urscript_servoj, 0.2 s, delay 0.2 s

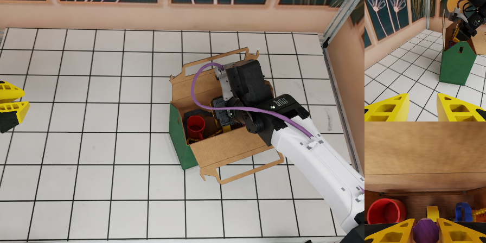R joints 26 89 74 -39 3 4, 375 -148 186, 55 18 -81, 32 -95 1, 18. L joints 25 81 80 -70 75 71, 306 271 329, 48 -84 -24, -87 -49 0, 26. Camera 1 -4 859, 44 -5 -90, -3 -100 5
servoj([0.4606, 1.5512, 1.2880, -0.6839, 0.0566, 0.0693]) # right
rq_move(206) # right
servoj([0.4331, 1.4170, 1.3944, -1.2233, 1.3106, 1.2347]) # left
rq_move(184) # left

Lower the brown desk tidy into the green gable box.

servoj([0.4680, 1.5195, 1.2208, -0.5810, 0.0559, 0.0696]) # right
rq_move(242) # right
rq_move(185) # left
